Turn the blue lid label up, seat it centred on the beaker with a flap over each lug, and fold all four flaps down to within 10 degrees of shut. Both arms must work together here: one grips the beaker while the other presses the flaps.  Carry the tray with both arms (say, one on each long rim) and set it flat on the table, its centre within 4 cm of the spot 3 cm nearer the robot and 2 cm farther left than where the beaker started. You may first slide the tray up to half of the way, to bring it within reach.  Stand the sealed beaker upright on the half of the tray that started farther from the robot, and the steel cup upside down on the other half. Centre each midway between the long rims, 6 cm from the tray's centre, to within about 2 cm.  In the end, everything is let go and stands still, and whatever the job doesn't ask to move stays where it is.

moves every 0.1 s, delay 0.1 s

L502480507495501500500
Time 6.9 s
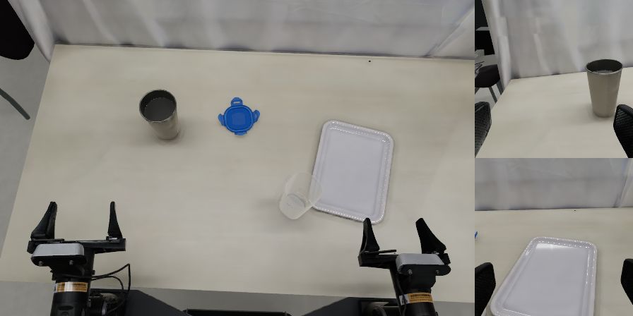C570 R579681285498524597600502501100 L426671290492513599598519506100

L504461513489503501500
L508445525485505501500
L510443534483505501500
L513452544482506502500
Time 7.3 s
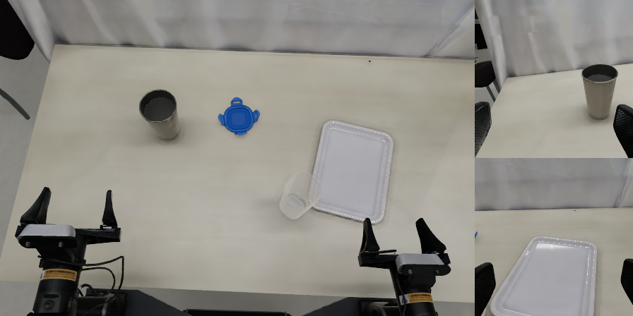C570 R579681285498524597600502501100 L429656296496527596598520499100

L515459550481506502500
L516472548483506502500
L517482544485506501500
L518489540487506500500
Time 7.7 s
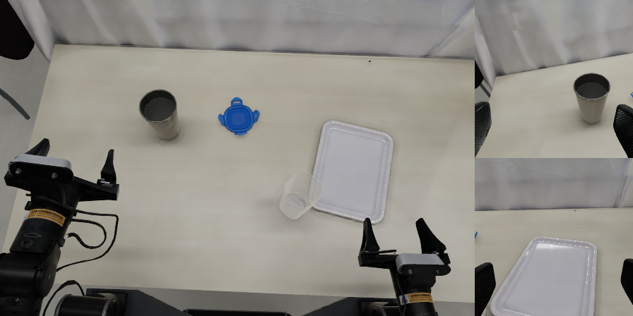C570 R579681285498524597600502501100 L433644312500544590597522489100

L513493528491504500500
L515496528492504500500
L518500532490504500500
L521499538490505500500
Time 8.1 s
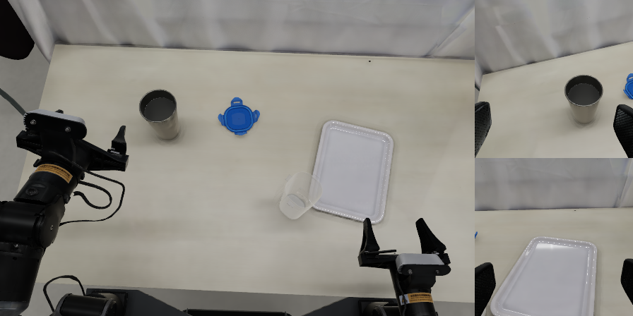C570 R579681285498524597600502501100 L438642322504554584596521482100

L515500528492503499500
L516505527492503500500
L520507529492504500500
L524509535490505500500
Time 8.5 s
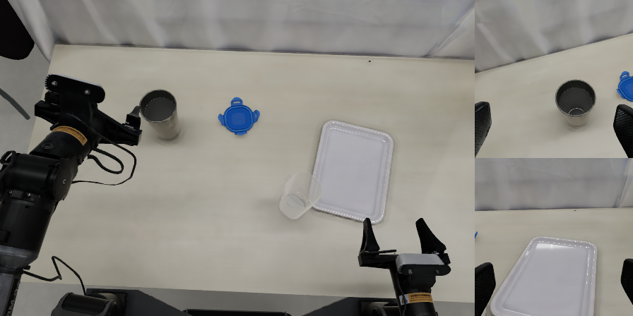C570 R579681285498524597600502501100 L444644333507562578595520476100

L518508526492504500500
L519511524493504500500
L522513526493504500500
L527517530491505500500
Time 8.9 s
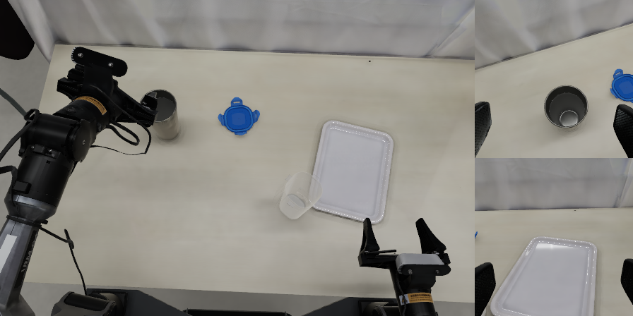C570 R579681285498524597600502501100 L449647341509568573594518471100

L521513522493504500500
L521516520493504500500
L523518522493504500500
L527522525492505500500
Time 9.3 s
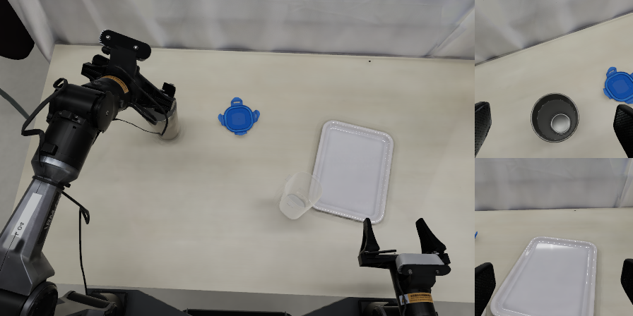C570 R579681285498524597600502501100 L456653349511574566592517466100

L522518518493504500500
L522520516493504500500
L524522517493504500500
L528526519492504500500
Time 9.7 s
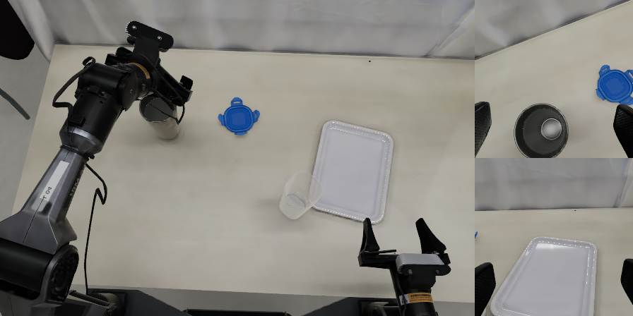C570 R579681285498524597600502501100 L464661356513580559591514460100

L522521514494503500500
L522522511494503500500
L524524512493504500500
L528529513492505500500
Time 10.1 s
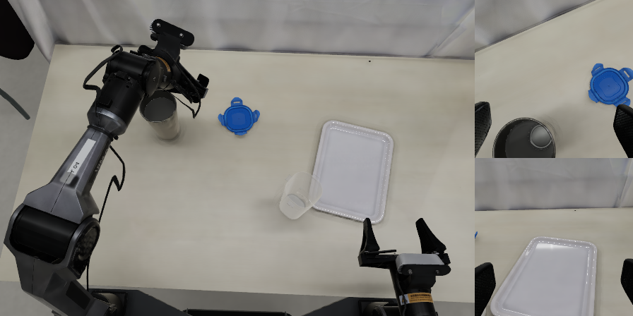C570 R579681285498524597600502501100 L471669361514584553589513456100

L522524509494504499500
L521525506494503500500
L523527507494504500500
L527531508493504500500
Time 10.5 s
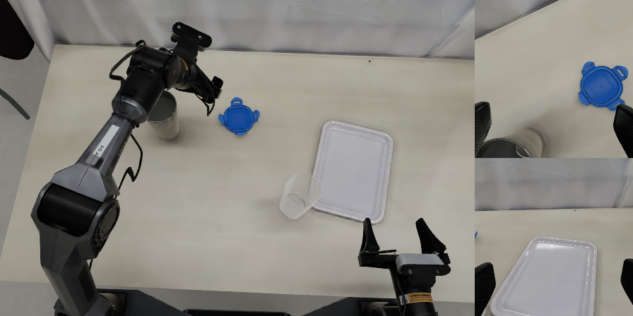C570 R579681285498524597600502501100 L477678364515588546587510452100

L521525505494503500500
L521526503494503500500
L522528502494504500500
L526533502493504500500
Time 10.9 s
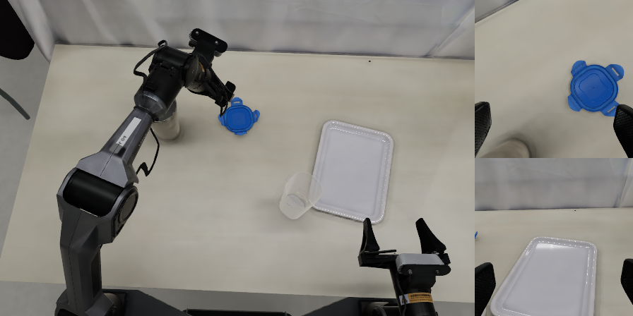C570 R579681285498524597600502501100 L483687366516590540585508448100

L521526500494503500500
L520527499494503500500
L521529498494504500500
L523532498494504500500
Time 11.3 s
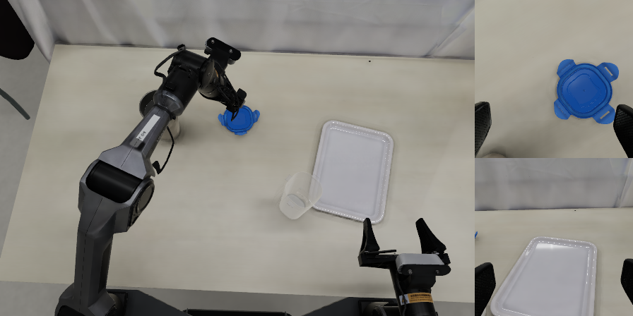C570 R579681285498524597600502501100 L490698367516593533583505445100

L519527497494503500500
L517524495495503500500
L514519496496503500500
L513517496496502500500
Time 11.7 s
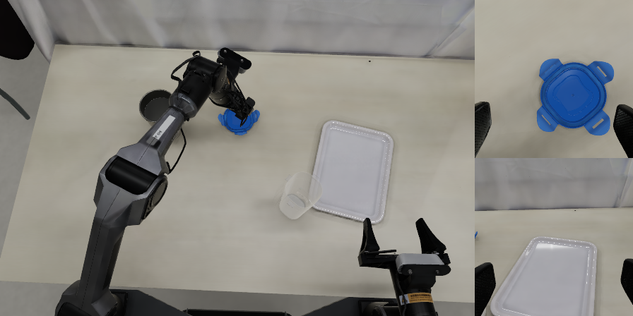C570 R579681285498524597600502501100 L495708366516595527581503442100

L512515496497502500500
L510512496497502500500
L509509496498502499500
L508507497
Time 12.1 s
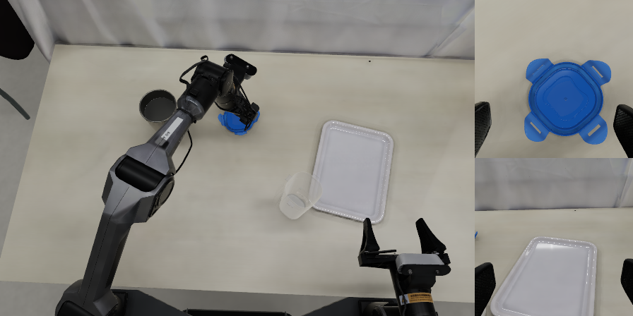C570 R579681285498524597600502501100 L497712365516596524580502441100

L508507497498501499500
L508508497
L508508497498501500500
L507505498
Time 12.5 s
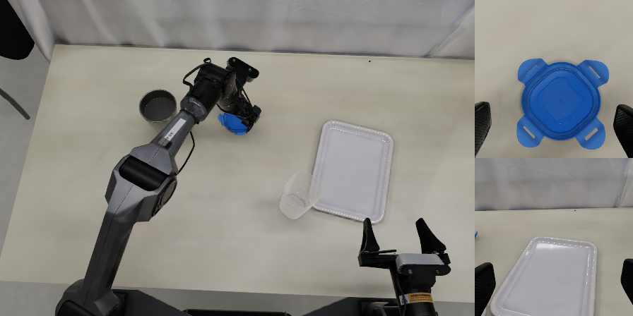C570 R579681285498524597600502501100 L499716364516596523580501440100

L506502498
L504500498
L503499498
L503499498
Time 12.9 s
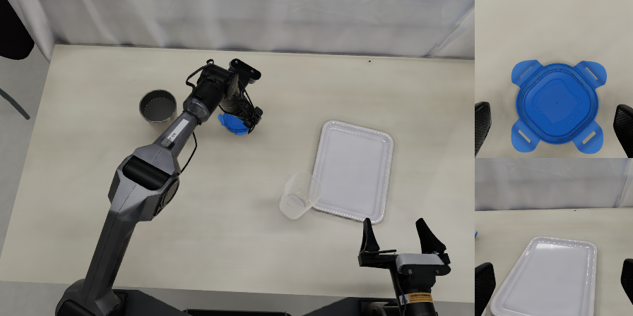C570 R579681285498524597600502501100 L499716364516596522579501439100

L503499498
L502499499
L502499499
hold
hold
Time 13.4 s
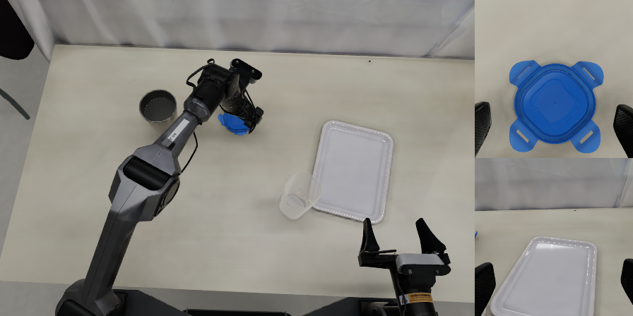C570 R579681285498524597600502501100 L500716364516596522579501439100

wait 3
L500503500499499500500
L501506499
L501514499498499500500
L501519499
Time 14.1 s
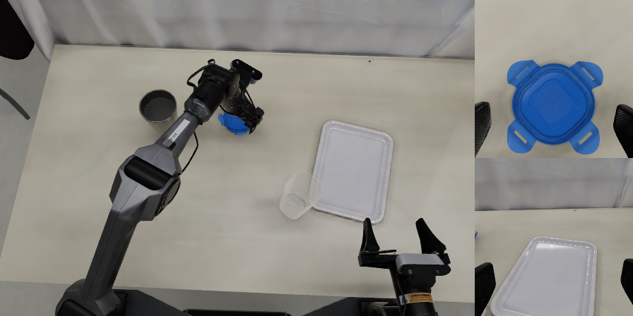C570 R579681285498524597600502501100 L500717364516596521580500439100

L500520500498499501500
L500517501
L500514502
L501510503
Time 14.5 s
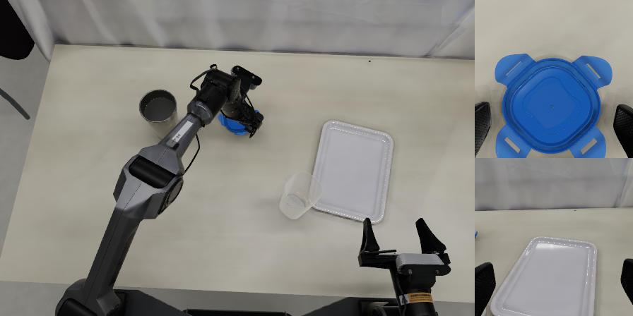C570 R579681285498524597600502501100 L500724363515597518580499440100

L501509503
L500509502
L500509502500500500500
L499510501
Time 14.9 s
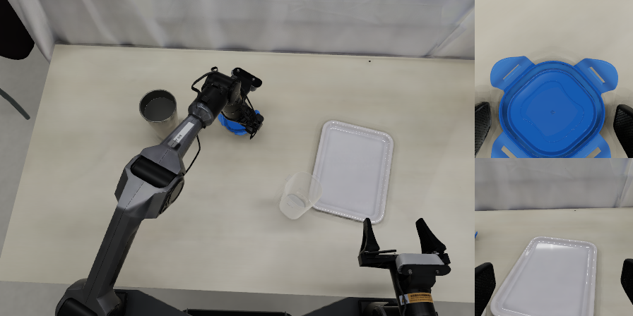C570 R579681285498524597600502501100 L500726363515597519580499440100

L499507501
L499503501
hold
hold
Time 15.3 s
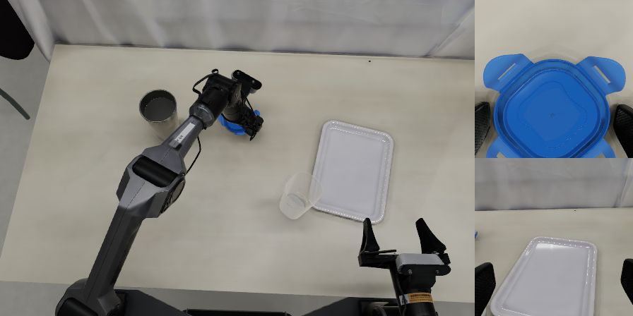C570 R579681285498524597600502501100 L500728363514597517580499440100

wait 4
L500500501501500500479
L500500501501500500479
L500500500500500500490
L499500499500500501492
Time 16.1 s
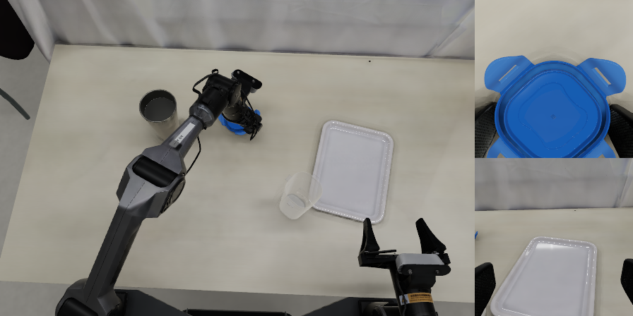C570 R579681285498524597600502501100 L500728363515597518580499440088

L499500499500500501492
L499501499500500500492
hold
hold
hold
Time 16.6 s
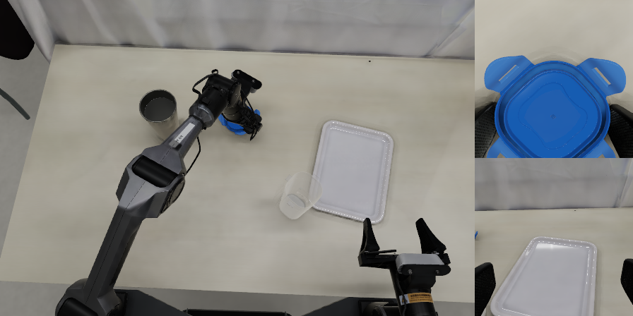C570 R579681285498524597600502501100 L500728363515597519580499440088

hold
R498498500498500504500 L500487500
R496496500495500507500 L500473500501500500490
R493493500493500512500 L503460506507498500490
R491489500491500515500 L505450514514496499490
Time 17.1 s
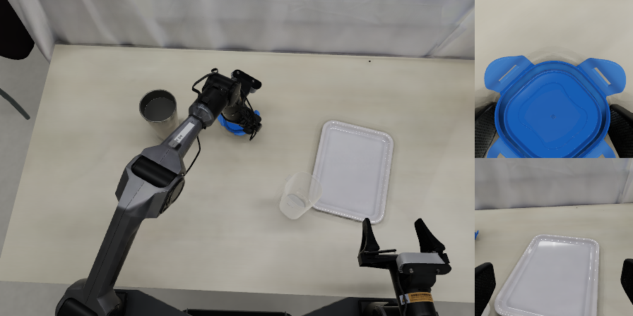C570 R578680285496527596600508501100 L500724363514597518580499440085

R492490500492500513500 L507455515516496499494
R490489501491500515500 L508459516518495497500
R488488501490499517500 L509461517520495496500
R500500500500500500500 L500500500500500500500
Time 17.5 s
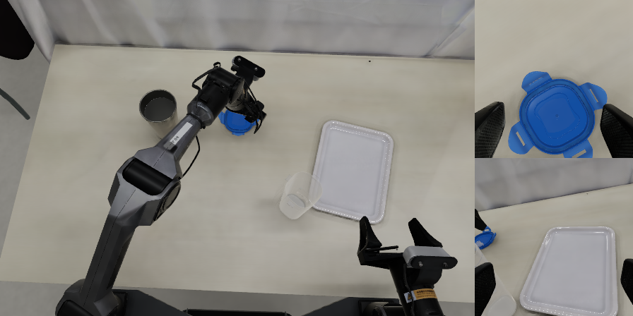C570 R575678285491534594598522501100 L502712367515593534583507444078

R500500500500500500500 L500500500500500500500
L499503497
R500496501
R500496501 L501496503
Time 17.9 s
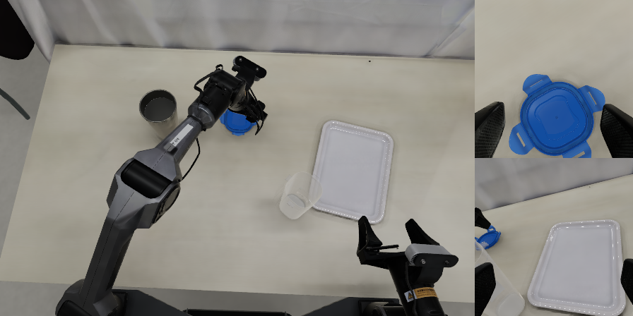C570 R574678284490536593597525500100 L502712366514593535583508444078

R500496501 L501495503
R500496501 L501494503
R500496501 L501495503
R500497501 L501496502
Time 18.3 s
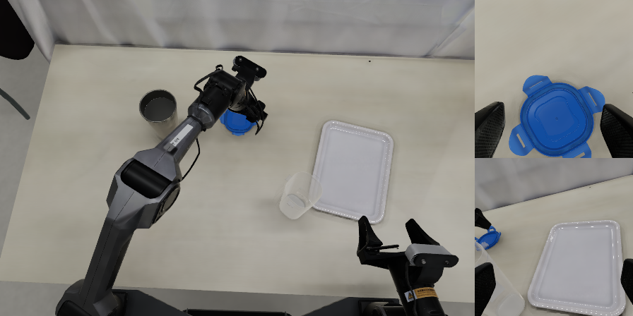C570 R574678284490535593597525500100 L503711367515592536583508444078

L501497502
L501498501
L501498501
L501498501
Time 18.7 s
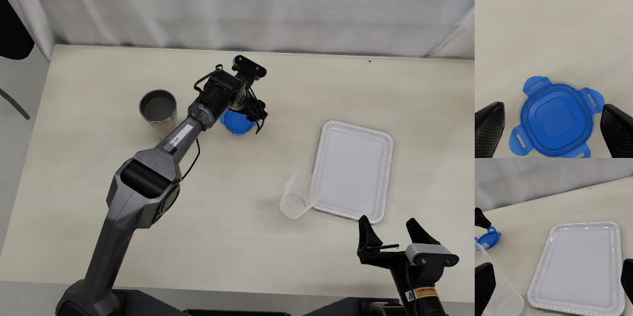C570 R574677285490535593597525501100 L503711367515592536583508445078

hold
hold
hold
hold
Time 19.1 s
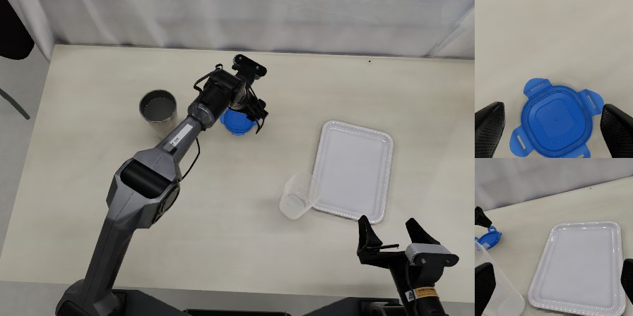C570 R574677285490535593597525501100 L503711367515592536583508445078

hold
L498503498498503500521
L498505496497506501521
L496508495495509501510
L495510493494511501500
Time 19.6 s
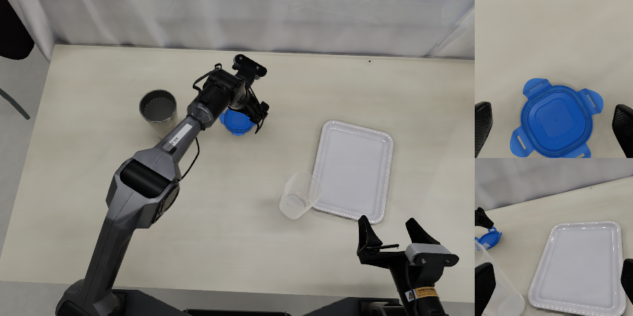C570 R574677285490535593597525501100 L503710367517592535581508441098

L495513492493511501500
L495515492493510502500
L495516491492510502500
L495516491492510502500
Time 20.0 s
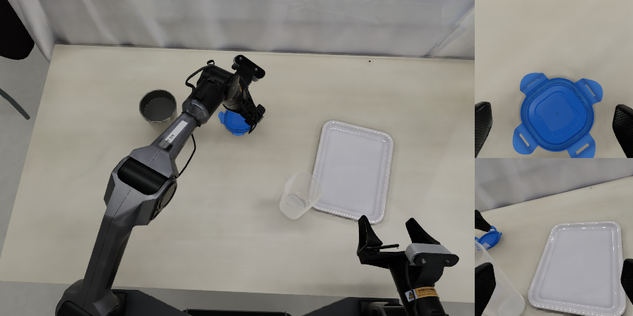C570 R574677285490535593597525501100 L502712365519594528574505433098

L496513492493508501500
L497511494495505501500
L498509495497503500500
L498507496498502500500
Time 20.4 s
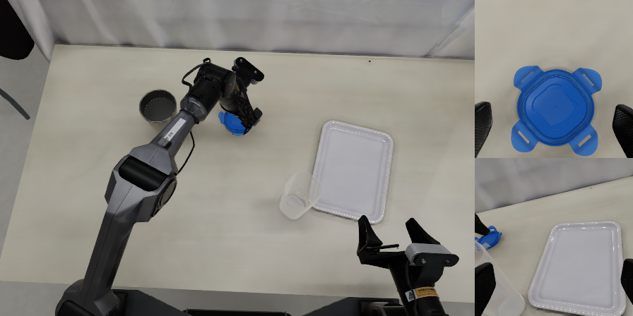C570 R574677285490535593597525501100 L501714364520595523570503429098

L498507497
L498507497
L498505498
L499505498
